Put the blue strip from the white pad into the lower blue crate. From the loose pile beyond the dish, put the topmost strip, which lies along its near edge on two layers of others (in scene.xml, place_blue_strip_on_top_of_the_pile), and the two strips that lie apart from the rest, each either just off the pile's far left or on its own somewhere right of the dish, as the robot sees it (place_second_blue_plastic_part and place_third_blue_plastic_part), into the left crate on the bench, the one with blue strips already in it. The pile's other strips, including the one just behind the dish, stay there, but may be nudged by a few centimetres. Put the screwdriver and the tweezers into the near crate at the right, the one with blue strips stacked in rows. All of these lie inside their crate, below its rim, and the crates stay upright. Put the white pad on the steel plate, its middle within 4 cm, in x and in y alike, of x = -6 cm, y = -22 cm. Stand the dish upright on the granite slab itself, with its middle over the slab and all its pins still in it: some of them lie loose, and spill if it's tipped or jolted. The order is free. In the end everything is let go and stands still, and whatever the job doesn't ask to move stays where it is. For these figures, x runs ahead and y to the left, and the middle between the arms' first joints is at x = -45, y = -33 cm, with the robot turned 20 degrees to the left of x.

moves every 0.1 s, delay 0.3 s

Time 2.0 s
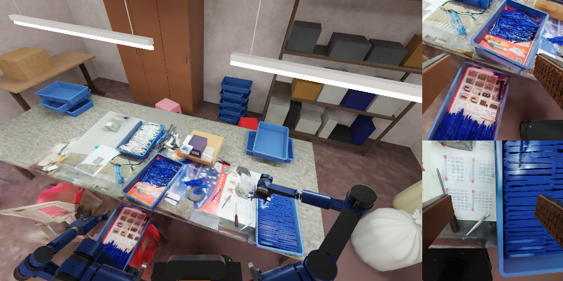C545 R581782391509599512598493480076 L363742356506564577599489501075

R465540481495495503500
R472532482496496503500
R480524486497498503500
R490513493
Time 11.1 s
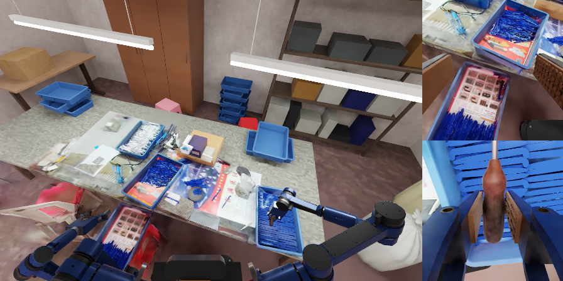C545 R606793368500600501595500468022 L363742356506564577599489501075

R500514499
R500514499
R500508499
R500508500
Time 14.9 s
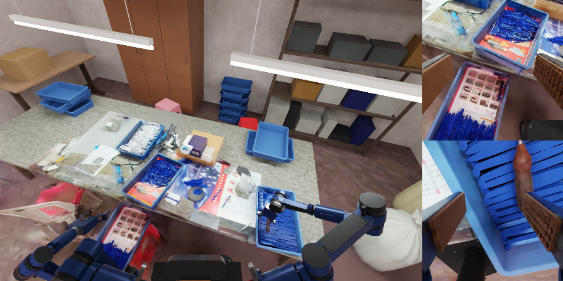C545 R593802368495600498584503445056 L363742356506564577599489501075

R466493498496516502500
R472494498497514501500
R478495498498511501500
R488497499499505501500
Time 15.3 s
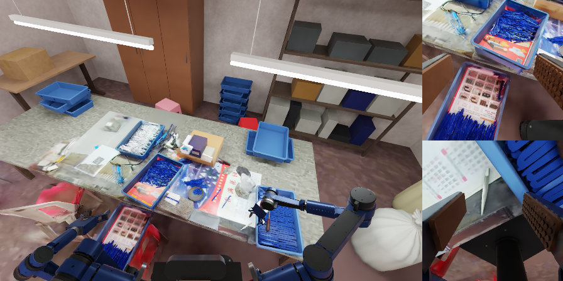C545 R577799368490599495563502422056 L363742356506564577599489501075

R496499499
hold
hold
hold
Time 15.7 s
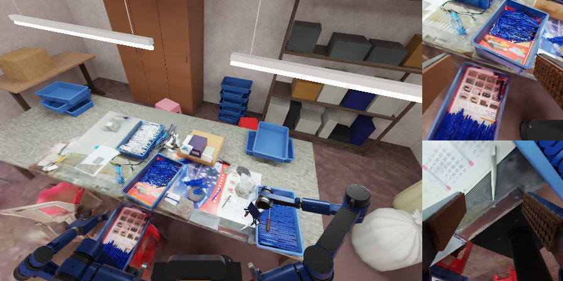C545 R570797367488599494552501415056 L363742356506564577599489501075

hold
R500506500500501500494
R499512500500501500494
R499514499500500500495
R500511499
R500512499500500500493
R500513499500500500493
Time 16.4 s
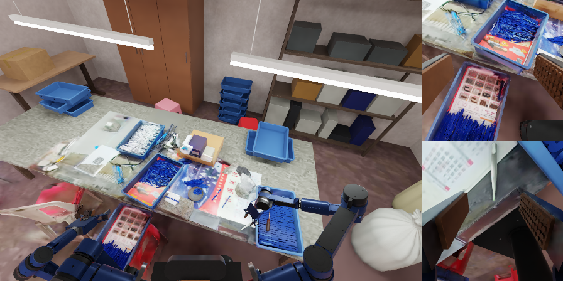C545 R569800367488599494551501414051 L363742356506564577599489501075

R500514498499500500495
R500512499
R500512499500500500493
R500512499500500500493
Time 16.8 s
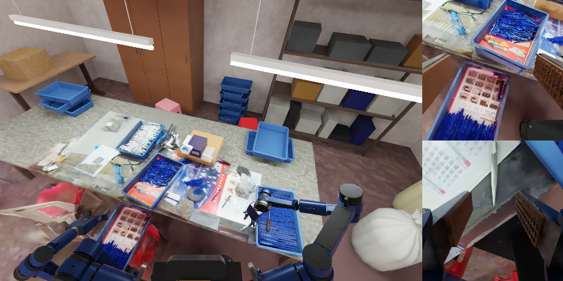C545 R569805367488599494551501414044 L363742356506564577599489501075

R500512499500500500495
R499511500
R500508499
R500507499500501500493
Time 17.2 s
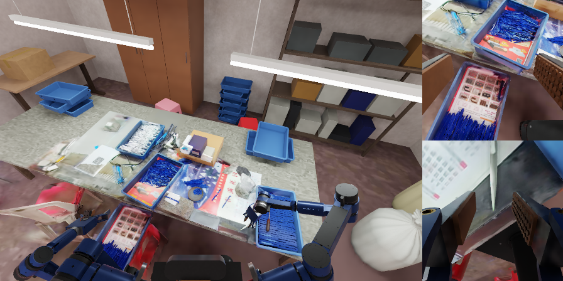C545 R569810367488599493551501414037 L363742356506564577599489501075

R500507500500501500493
R500507499500500500495
R500506499
R500506500
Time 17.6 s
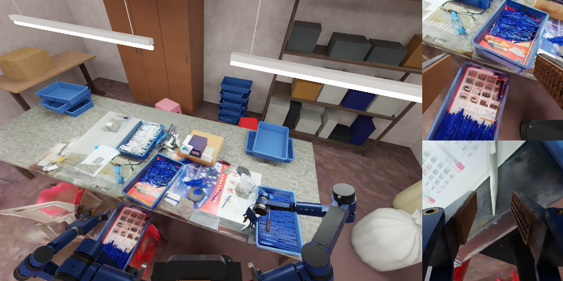C545 R569814367488599494551501414033 L363742356506564577599489501075

R499506500
R500505499
R500504499
R500503500
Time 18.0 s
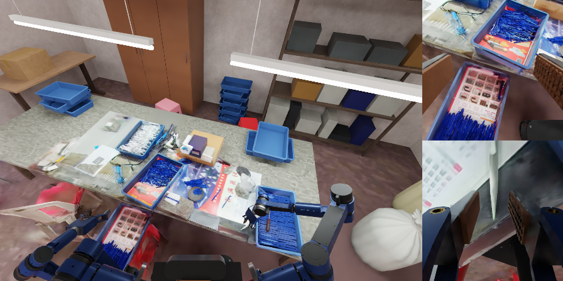C545 R569817367488599494551501414030 L363742356506564577599489501075

R500502500
R500503500
R500503500
R500502500
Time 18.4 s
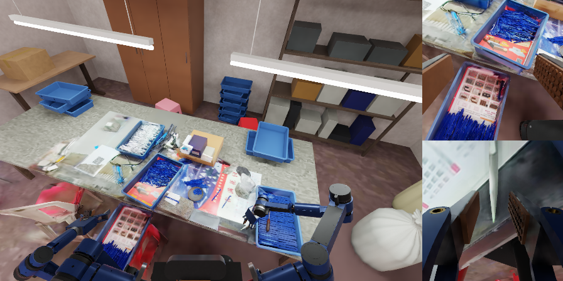C545 R569818367488599494551501414030 L363742356506564577599489501075

R500502500
R500503500
R500503500
R500502499
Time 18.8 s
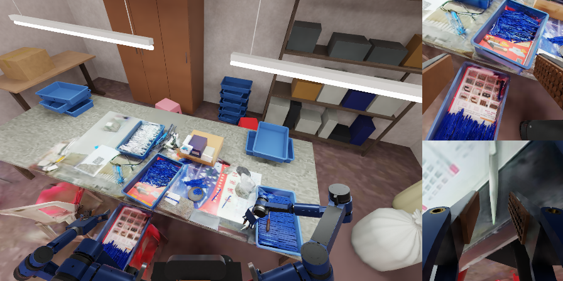C545 R569819367488599494551501414030 L363742356506564577599489501075

R500502499
R500503500
R499503500
R499502500
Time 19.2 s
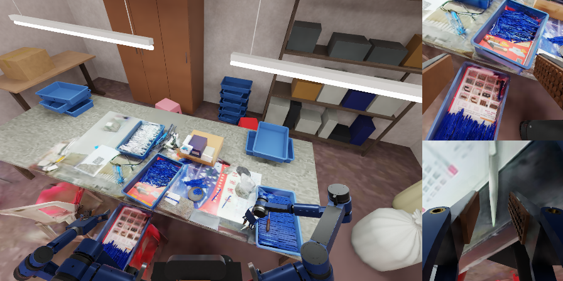C545 R569820367488599494551501414030 L363742356506564577599489501075

R500502500
hold
hold
hold
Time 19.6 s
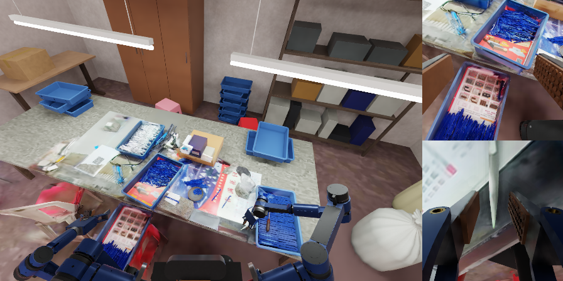C545 R569821367488599494551501414030 L363742356506564577599489501075

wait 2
R499503500
R498505499
R499504499
R499502500
R500501500500500500470
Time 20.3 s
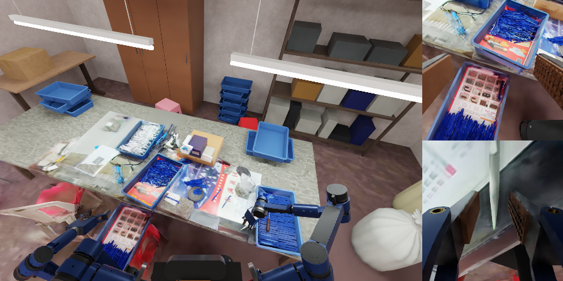C545 R569822367488599494551501414030 L363742356506564577599489501075

R500500500500500500470
R500500500500500500482
R500500500500500500493
R500500500500500500493
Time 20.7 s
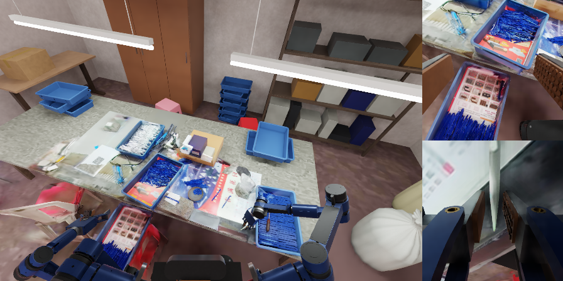C545 R568823366488599494551501414013 L363742356506564577599489501075

R500500500500500500493
R500498500
R500496500
R500491500
R500487500
R500486501
R500491501
R500491501
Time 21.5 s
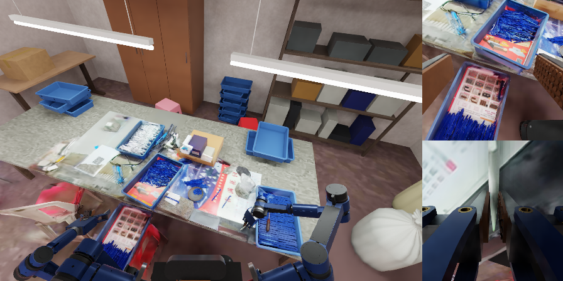C545 R568821366488599494551501414008 L363742356506564577599489501075

R500488500
R500486501
R500491501
R500490501
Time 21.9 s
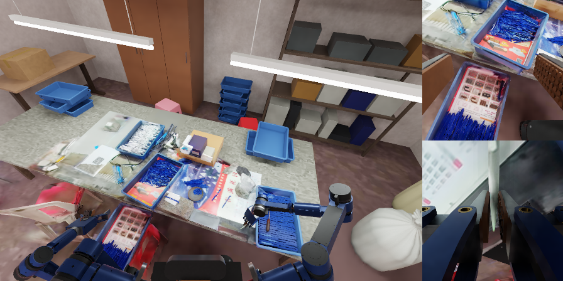C545 R568816367488599494551501414008 L363742356506564577599489501075

R501487500
R500486501
R500491501
R500491501
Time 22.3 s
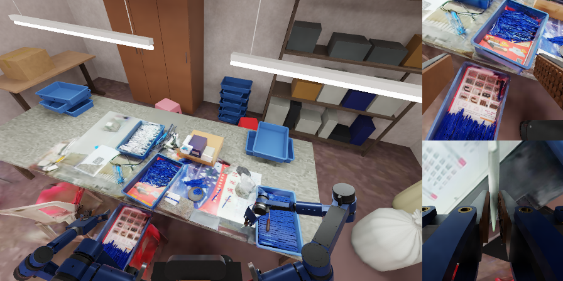C545 R568811367488599494551501414008 L363742356506564577599489501075

R500488500
R500486500
R500490501
R500490501
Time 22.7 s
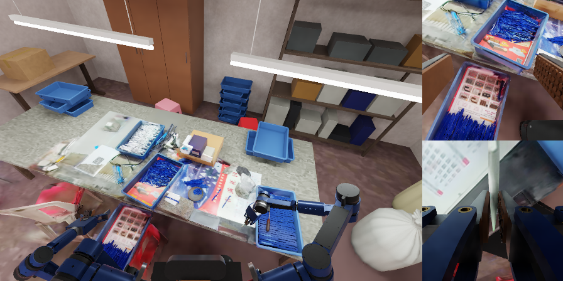C545 R568807367488599494550501414008 L363742356506564577599489501075

R500488500
R500486501
R500491501
R500497501
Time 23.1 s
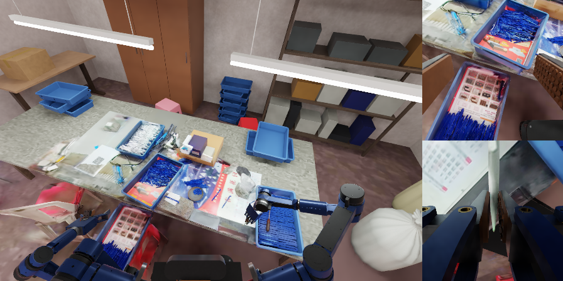C545 R568802367488599494550501414008 L363742356506564577599489501075

hold
hold
hold
R504500500
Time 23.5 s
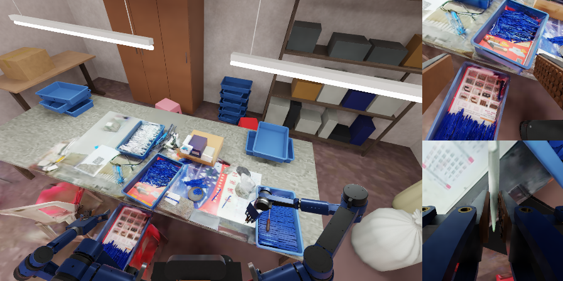C545 R568799367488599494550501414008 L363742356506564577599489501075

R516502500499500500493
R533505499
R547507498498501501493
R559507496
R567505493
R571503490
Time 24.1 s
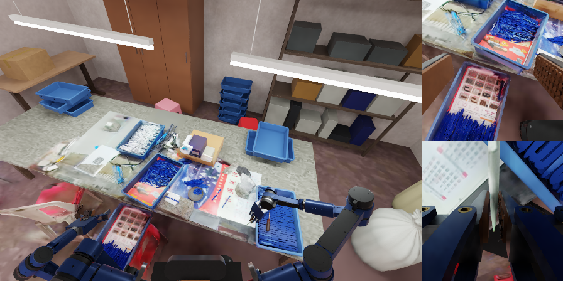C545 R578800367488599493552500414008 L363742356506564577599489501075

R569501487
R565499485501502499493
R555497486
R543497488501501499493
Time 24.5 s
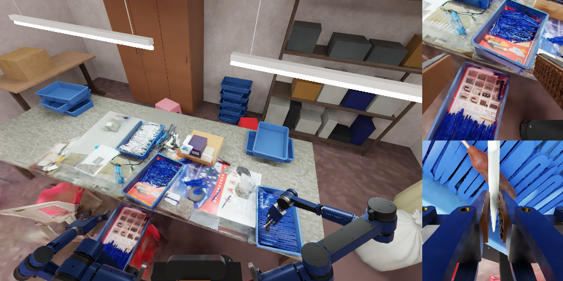C545 R605802364487599492552500414008 L363742356506564577599489501075

R526498493
R510499497
R502500499
hold
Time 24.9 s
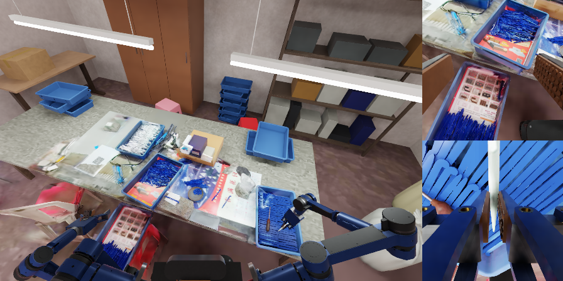C545 R626801358488599493551500414008 L363742356506564577599489501075

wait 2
R501506500
R501512501
R500514500
R500510499
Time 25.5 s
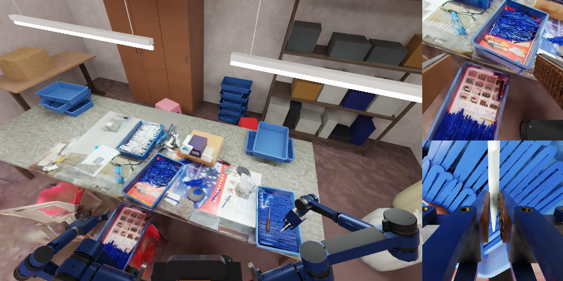C545 R627801358488599493551500414008 L363742356506564577599489501075

R500511499
R500513500
R501514500
R501512500
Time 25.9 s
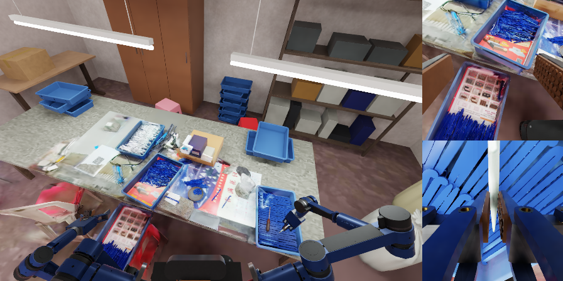C545 R628806358487599493550501414008 L363742356506564577599489501075

R500507499
R499505499
R500503500500500499516
R500501500500500499516
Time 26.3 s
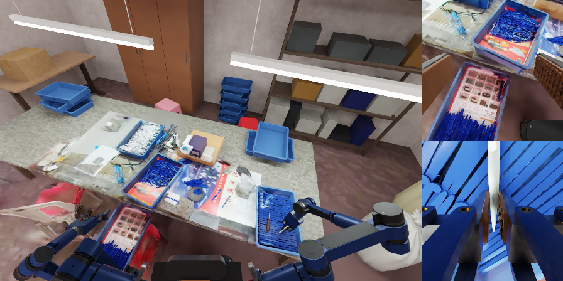C545 R628811358487599493551501414008 L363742356506564577599489501075

R499500500500500500513
hold
hold
hold
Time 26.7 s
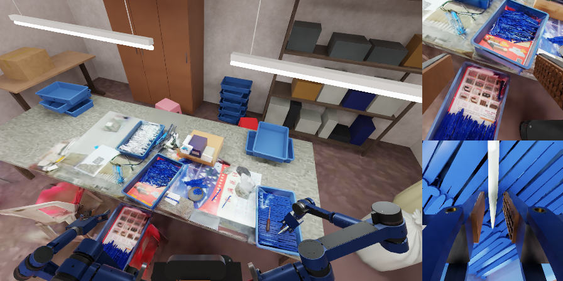C545 R628812359488599493551500414020 L363742356506564577599489501075

hold
R500494500
R500488500
R499490500
R501489500
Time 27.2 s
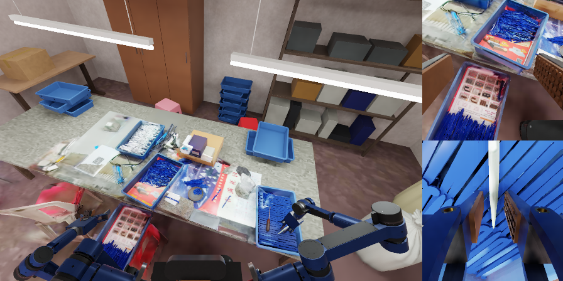C545 R628812358488599493551500414021 L363742356506564577599489501075

R501487500
R500487501
R499486501501500500495
R500486501500500500495
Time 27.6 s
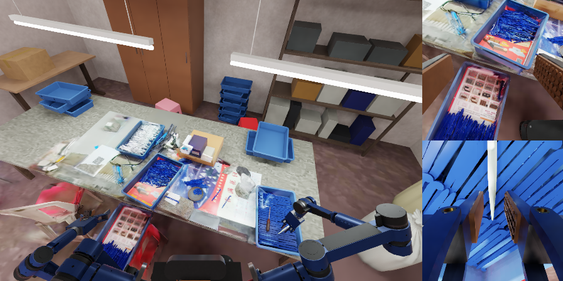C545 R628807358489599493550500414021 L363742356506564577599489501075

R501486501
R500486502
R500486501
R500486501
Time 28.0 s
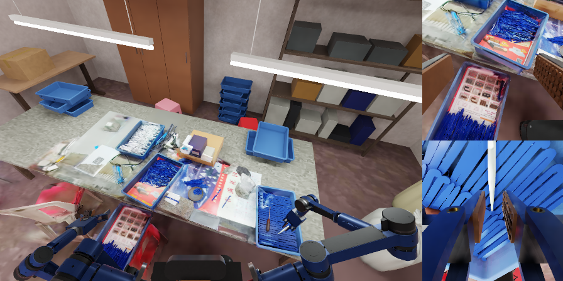C545 R628801358489599493550500414017 L363742356506564577599489501075

R500492501
R500498501
hold
hold
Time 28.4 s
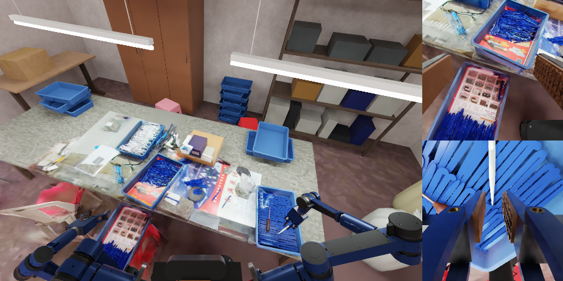C545 R628796358489599493550500413017 L363742356506564577599489501075

L499500500500501501500
L497498500501502503500
L495494500502504507500
L492493500501507511500
L491490500501510514500
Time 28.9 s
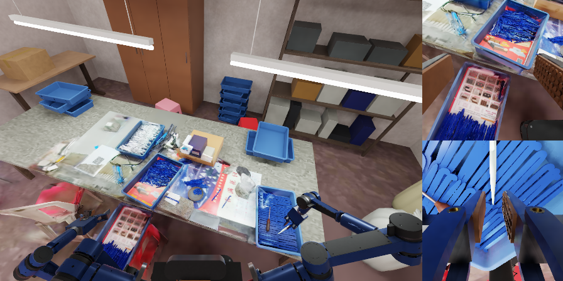C545 R628796358489599493550500413017 L363741356506563577600490500075

L491486501503512516500
L493486500502514518500
L497485499501517520500
L502484500502521522500
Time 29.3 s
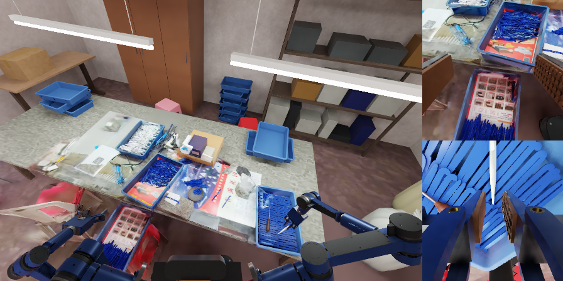C545 R628796358489599493550500414017 L360737357505562579599508488075

L508484500501524522500
L515485499500525521500
L522488498499528521500
L529492496497530519500
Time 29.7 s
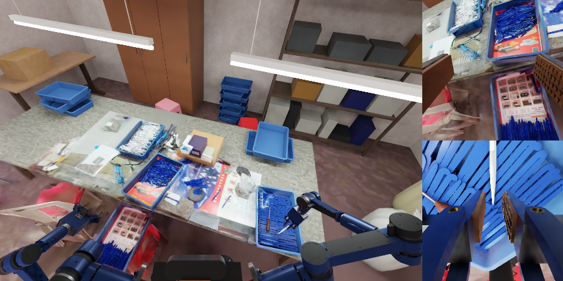C545 R628796358489599493550500414017 L360730357508561579584538462075

L537492496498532516500
L543498492496533512500
L549502490494534508500
L552504488494534505500
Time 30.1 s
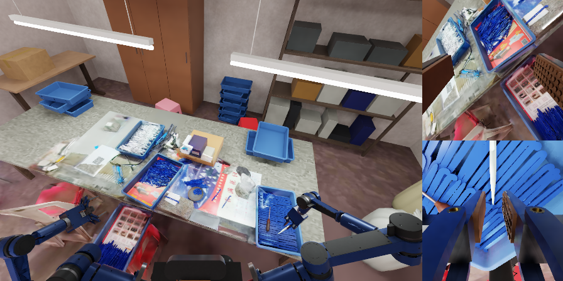C545 R628796358489599493550500414017 L372724357523566572546558433075

L555507484493532501500
L557505484492530496500
L557506485491528492500
L555507487490524488500
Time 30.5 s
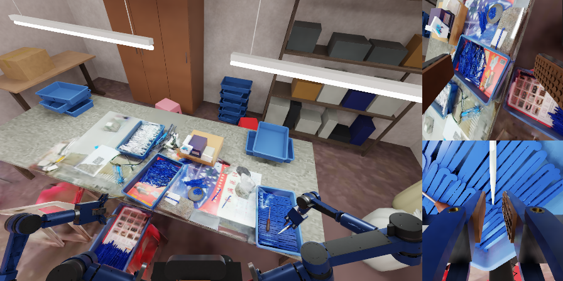C545 R628796358489599493550500414017 L393723353547573550501556417075

L552508489489519486500
L550509491488515484500
L546509497489511483500
L540514502488507483500
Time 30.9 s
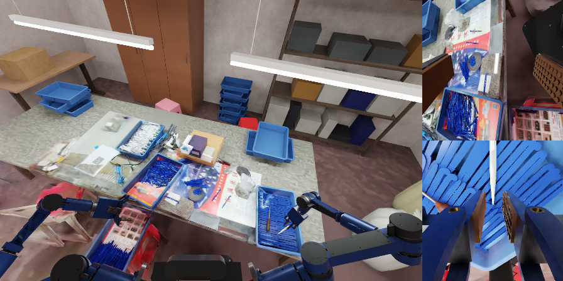C545 R628796358489599493550500414017 L417725348571568519475549416075

L537518505487503483500
L532523507488500485500
L529527509488497486500
L524531508488495488500
